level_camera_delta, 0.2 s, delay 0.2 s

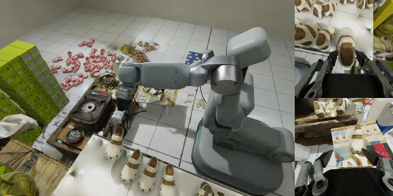R 75 1030 932, -63 75 19, 35 6 94, 93. L -137 657 313, -21 78 -58, -97 -11 21, 53. Camera 1093, 0 77 64, 100 0 0

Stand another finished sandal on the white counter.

R507506524498507491501 L496516474493513495459
